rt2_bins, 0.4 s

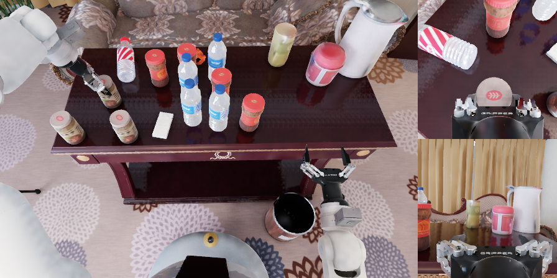R 459 -327 82, 100 0 2, 0 -100 4, 103. L 647 387 78, 20 -23 -95, -77 -63 -1, 63. Camera 74 -1 764, 49 3 -87, 5 -100 0

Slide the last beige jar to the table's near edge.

0 128 128 128 128 128 128 0 90 126 128 128 128 128 116
